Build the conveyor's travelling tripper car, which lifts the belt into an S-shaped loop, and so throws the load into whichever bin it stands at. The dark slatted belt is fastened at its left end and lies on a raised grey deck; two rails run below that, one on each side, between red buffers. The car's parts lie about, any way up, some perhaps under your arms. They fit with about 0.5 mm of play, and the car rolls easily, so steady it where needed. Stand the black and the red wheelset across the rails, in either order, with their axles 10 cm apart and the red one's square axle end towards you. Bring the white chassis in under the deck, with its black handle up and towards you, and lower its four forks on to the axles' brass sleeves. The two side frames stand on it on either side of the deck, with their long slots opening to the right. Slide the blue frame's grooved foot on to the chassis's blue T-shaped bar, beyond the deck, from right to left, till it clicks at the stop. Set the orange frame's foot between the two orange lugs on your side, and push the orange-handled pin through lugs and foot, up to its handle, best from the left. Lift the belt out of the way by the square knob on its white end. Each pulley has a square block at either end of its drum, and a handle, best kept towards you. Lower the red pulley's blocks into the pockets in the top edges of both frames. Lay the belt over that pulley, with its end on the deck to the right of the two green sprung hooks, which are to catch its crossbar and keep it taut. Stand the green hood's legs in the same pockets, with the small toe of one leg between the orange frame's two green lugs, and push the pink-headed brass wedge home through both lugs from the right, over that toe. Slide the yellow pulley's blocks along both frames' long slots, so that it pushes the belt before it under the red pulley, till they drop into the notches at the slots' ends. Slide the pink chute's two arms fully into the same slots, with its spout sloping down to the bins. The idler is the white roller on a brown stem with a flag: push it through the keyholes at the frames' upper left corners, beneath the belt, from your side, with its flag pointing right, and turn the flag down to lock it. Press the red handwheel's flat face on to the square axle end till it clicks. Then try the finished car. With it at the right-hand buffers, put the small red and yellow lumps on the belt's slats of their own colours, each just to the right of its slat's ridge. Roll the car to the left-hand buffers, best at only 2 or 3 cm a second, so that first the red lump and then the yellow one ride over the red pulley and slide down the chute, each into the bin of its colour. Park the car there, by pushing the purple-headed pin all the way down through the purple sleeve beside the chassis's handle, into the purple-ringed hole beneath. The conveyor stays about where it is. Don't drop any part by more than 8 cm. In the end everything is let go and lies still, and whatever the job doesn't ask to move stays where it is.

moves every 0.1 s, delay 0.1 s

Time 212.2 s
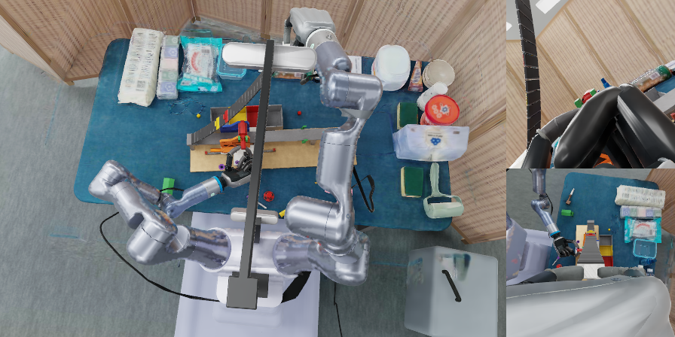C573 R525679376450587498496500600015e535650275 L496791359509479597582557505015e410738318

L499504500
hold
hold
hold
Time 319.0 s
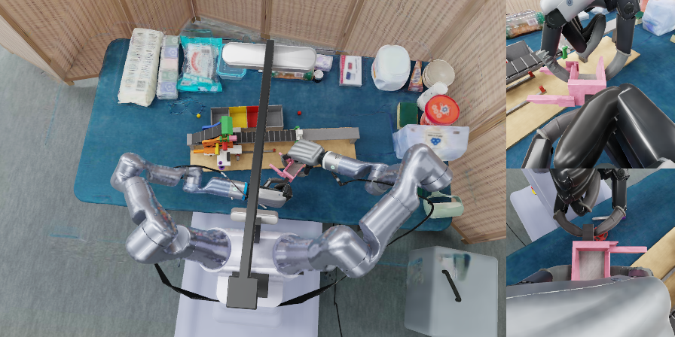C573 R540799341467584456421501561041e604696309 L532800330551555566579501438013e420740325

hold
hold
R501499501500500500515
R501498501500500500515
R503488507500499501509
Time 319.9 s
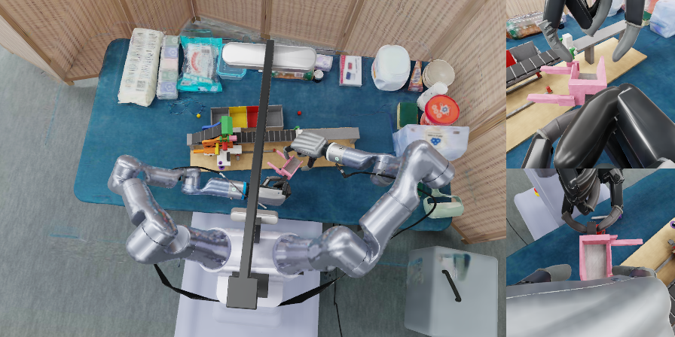C573 R540791346467583455421502561053e601689310 L529798333546555570583502444013e417741322

R469480517503495501500 L487487520501488499491
R468482515502496501500 L488491519501488499491
R479488509501497501500 L494494512500493499491
R478489509501497501460 L494495511500493499491
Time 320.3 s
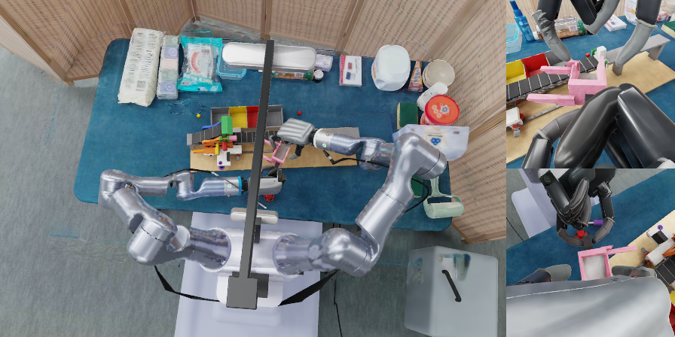C573 R529782353469584456417499556053e594684313 L523793342532554578592502460013e409744312

R472488512501496500460 L491497516501490499491
R465483514502494501480 L489497519501488499491
R478489508502496501500 L494497512501493499491
R478492508502496500500 L494497511501493498491
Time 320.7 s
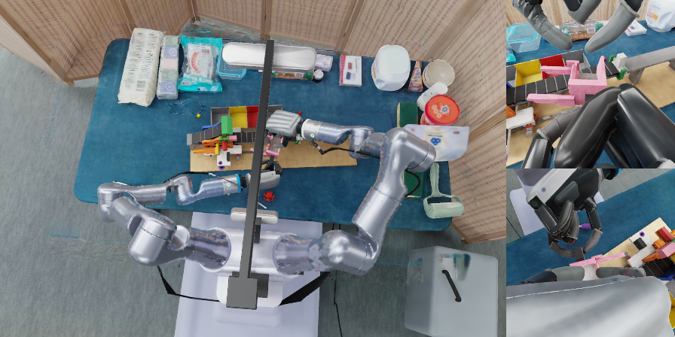C573 R520778357471585455415498553014e588683316 L520793347523553582596503471013e407749305

R471491511502495500500 L491497516501490499491
R464486513504493500500 L488498519501488499491
R477491507503496500500 L493497512501493498491
R476494507504495500500 L493498512501493498491
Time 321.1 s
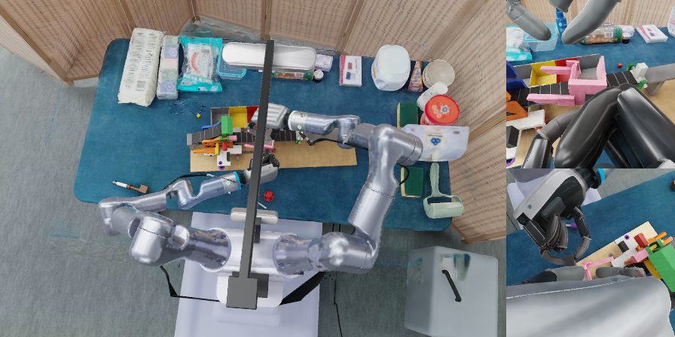C573 R511775362474586457412497548013e581682319 L516793353513552585599502484013e407754296

R470495511504494499500 L490498517501490499491
R462491512506492499500 L488498520501488499491
R476494506504495499500 L493497513501493499491
R476497506504494499500 L495502509501495499491
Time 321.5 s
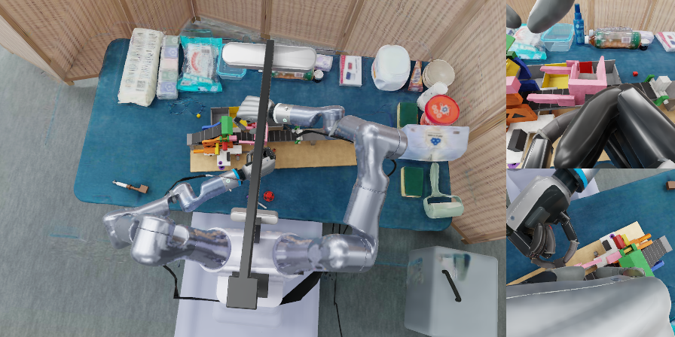C573 R500772367478589461409496541013e574683322 L512793359503551586600501496013e410759289

R470499510507492498500 L493509510501495499491
R463497510508491498500 L492511511501494499491
R475498505505494499500 L495506507501497499491
R480500505505495499500 L498506504
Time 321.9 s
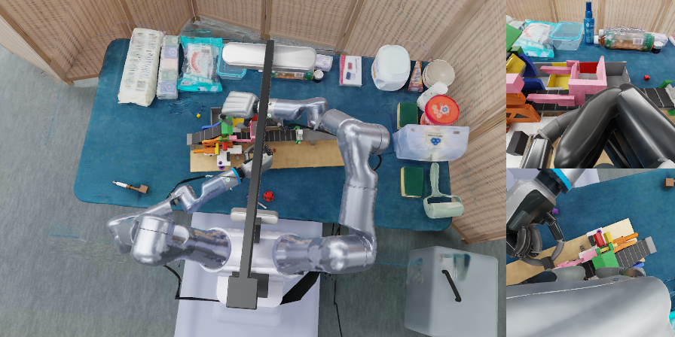C573 R490772371484593467406495532013e566685324 L509796362497550587600500503013e412761286

R479502506505494498500 L499508502
R477501504504494498500 L498510501
R482502502504495499500 L499508501
R486502502503496499500 L500505501
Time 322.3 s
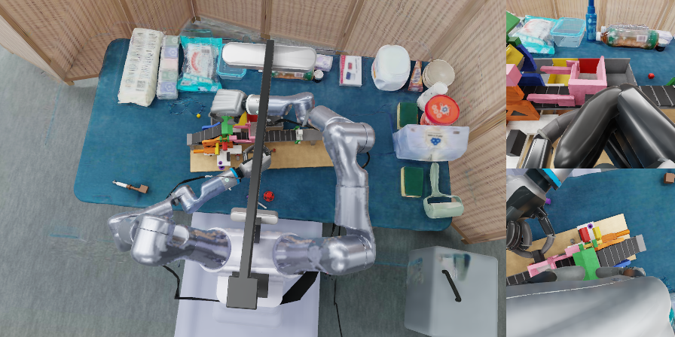C573 R483772374489595472404496526013e559687326 L508800363497550587600500503013e412761287

R490501500 L501502501
R493503498
R496506497 L502498500
R497507498 L502498500
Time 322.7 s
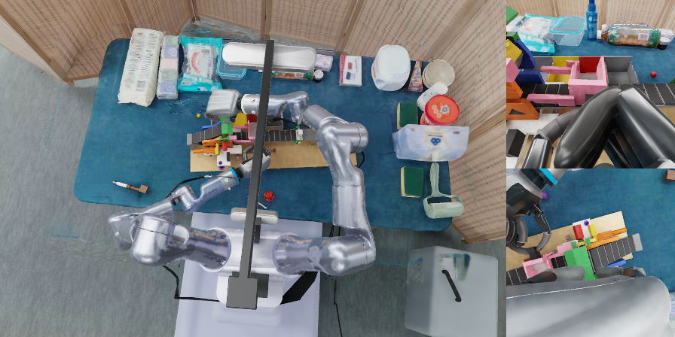C573 R480774375490596474403497523013e557689326 L508802364497550587600500503013e412761288

R497507499 L501498500
R497507498
R496505498
R497502498
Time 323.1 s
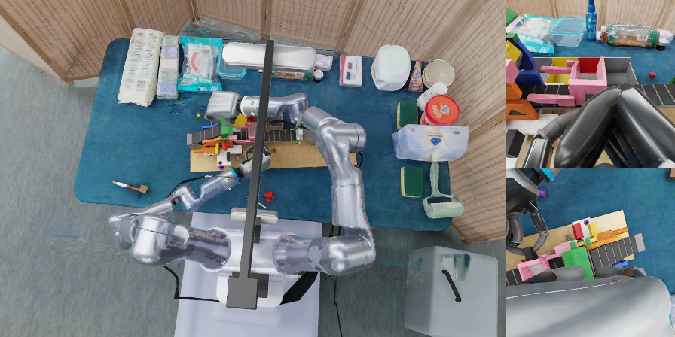C573 R480777375491596474403497523013e556691327 L508801364497550587600500503013e412761288

R497500498
R498499498
R498499498
R497499498
R497499498
R498500498
R498500498
hold
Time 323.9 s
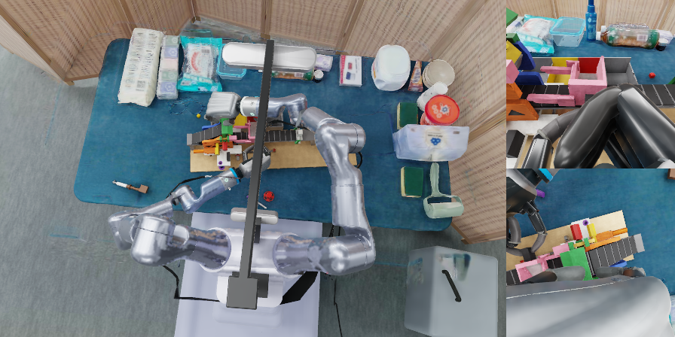C573 R479777375490596474403496523013e556691327 L508801364497550587600500503013e412761288

hold
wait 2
R500502500
R500502500
R501502501
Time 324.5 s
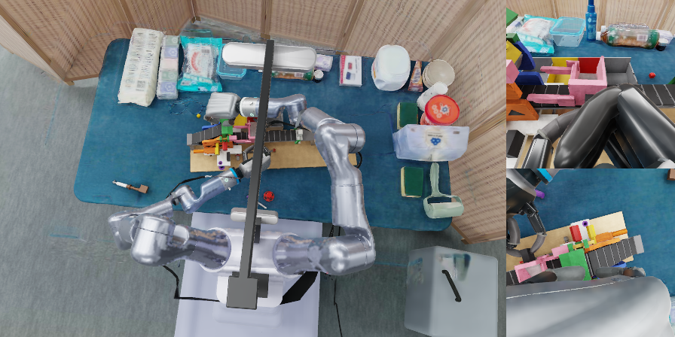C573 R479777374490596474403496523013e556692327 L508801364497550587600500503013e412761288

R501503501
R501504501
R499504501
R498503501
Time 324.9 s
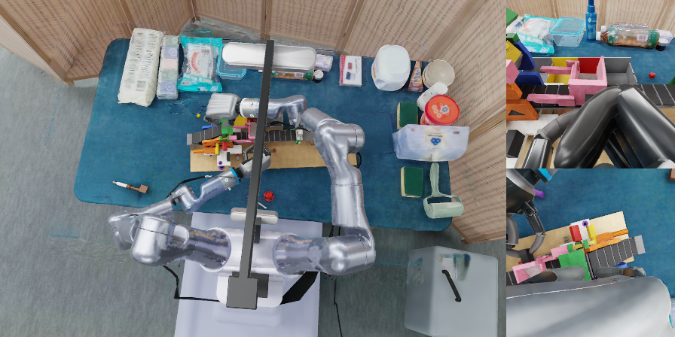C573 R479778374490596474403496523013e556692327 L508801364497550587600500503013e412761288

hold
R500502501
R501503501
R501503501
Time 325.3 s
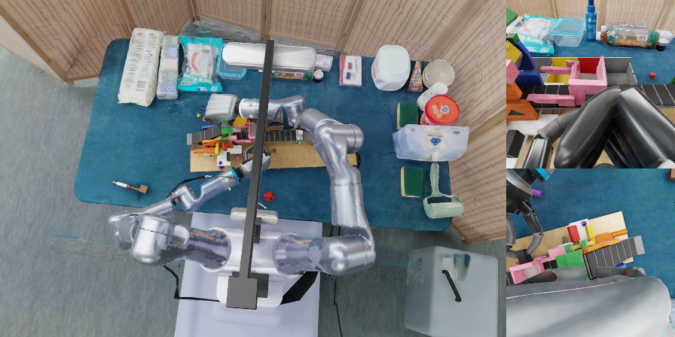C573 R478779374490596474403496523013e556693328 L508801364497550587600500503013e412761288

R501503502
R502504501
R503504501
R503504501
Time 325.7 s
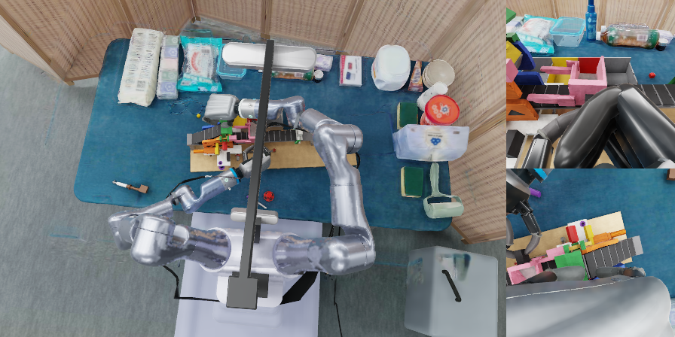C573 R478779374489596474403495523013e556694328 L508801364497550587600500503013e412761288

R503504501
R503504501
R503504501
R503504501
R503503501 L498500500
R503503501 L495500499
R503503501 L494500499500499499491
R503503501 L494500499
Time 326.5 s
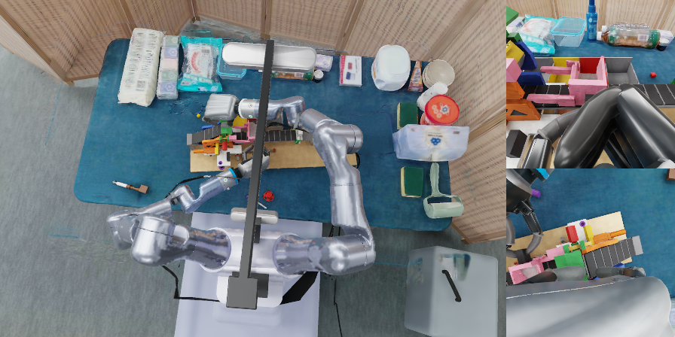C573 R478779374489596474403495523013e556694328 L507801364498549587600499503013e412760288

R503503501 L496501500
R503503501 L497501500
R503503501 L499501500
R503503501
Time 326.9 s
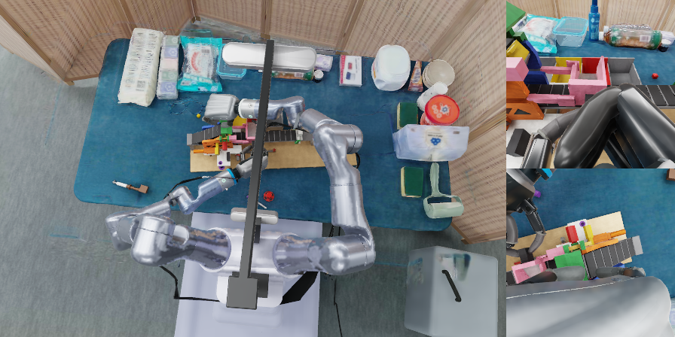C573 R478779374489596474403495523013e556694328 L506801364497550587600499504013e411760288

R503502501
R503502501
R503503501
R503503501
R503503501 L497500500
R503503501 L494500500
R503503501 L493500500
R503503501 L493500500
R503503501 L493499499
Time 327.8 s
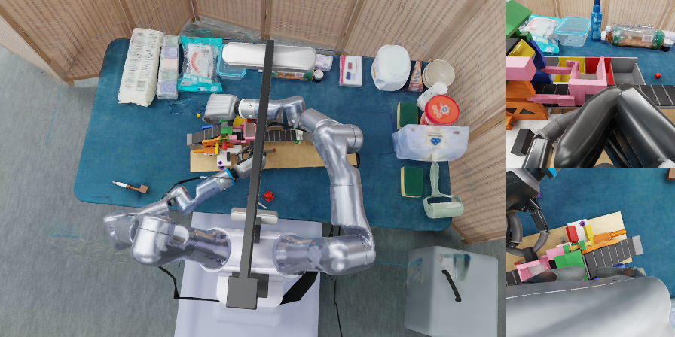C573 R478779374489596474403495523013e556694328 L503801363497550587600499504013e410759288

R503503501 L494499499
R503503501 L497500500
R503503501
R503503501
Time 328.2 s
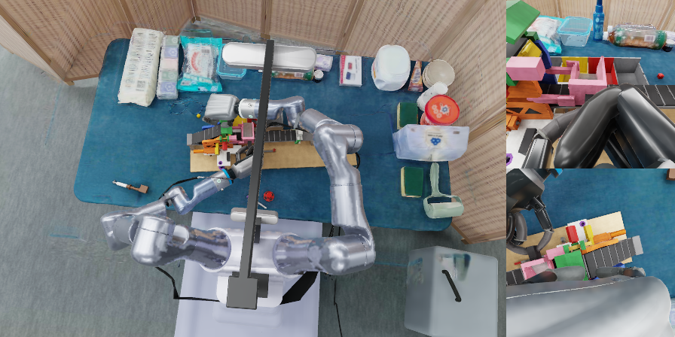C573 R478779374489596474403495523013e556694328 L502801363497550587600499504013e408758288

R503503501
R503503501
R503503501
R503503501
R503503501
R503503501 L496500500
R503503501 L493500500
R503503501 L493500500
R503503501 L494500499
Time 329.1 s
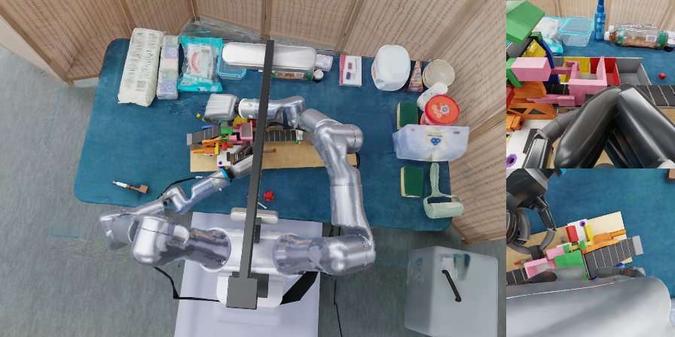C573 R478779374489596474403495523013e556694328 L500801363497550587600498504013e407757288

R503503501 L493500500
R503503501 L492500500
R503503501 L494500501
R503503501 L496500501
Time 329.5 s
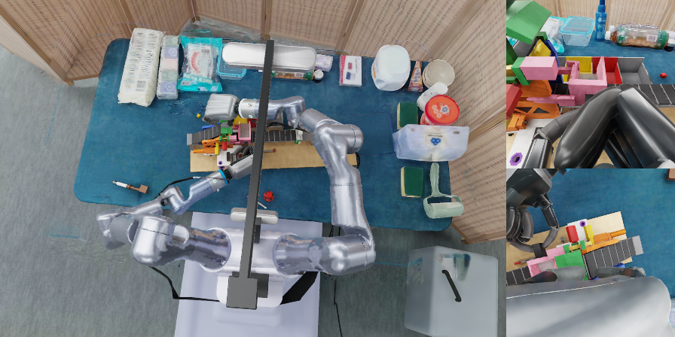C573 R478779374489596474403495523013e556694328 L499801363498550587600498503013e406755288

R503503501 L496500502
R503502501 L497500502
R503502501 L497500502
R503502501 L497500501
R503503501 L497500501
R503503501 L498500501
R503503501 L498500501
R503503501 L498500501
R503503501 L502500502501498500491
R503503501 L505500502503498500491
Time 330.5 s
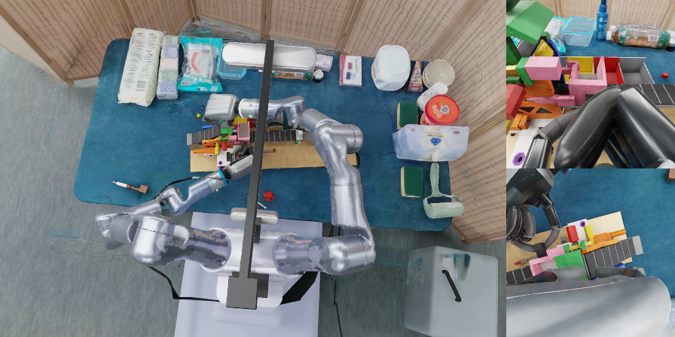C573 R478779374489596474403495523013e556694328 L498801363497550587600498504013e406756288

R502503501 L506500501503498500491
R502503501 L505500500
R503503501 L504500499
R503502501 L503500499
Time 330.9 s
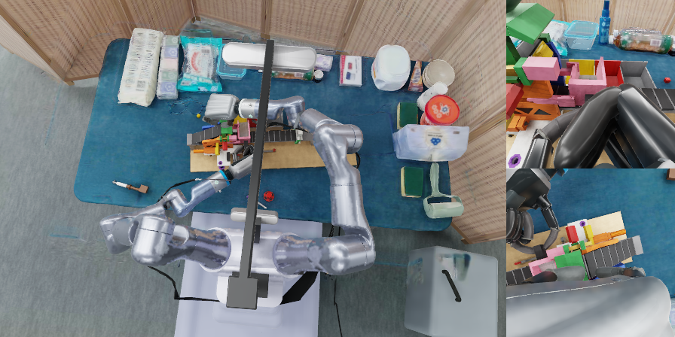C573 R478779375489596474403495523013e556694328 L499801364495547588600499507013e408758286

R502502501 L503500499
R502502501 L503500498
R503502501 L503500498
R502502501 L503500499
R502501501 L502500499
R502501501
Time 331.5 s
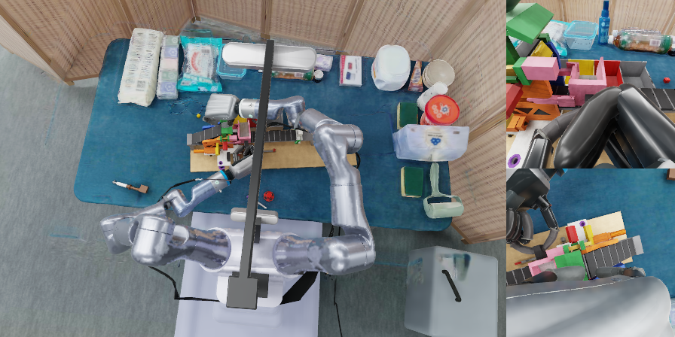C573 R478779375489596473403495523013e556694328 L499801364495547588600499507013e408758286

R502501501
R502501501
hold
hold
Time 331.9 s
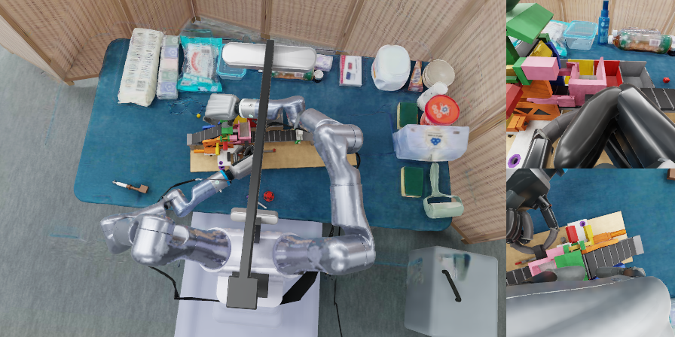C573 R478779375489596473403496523012e556694328 L499801364495547588600499507013e408758286

hold
L500499499501502498491
R501500501 L499498498501503495491
R501501501 L493499500501502497491
L490500502
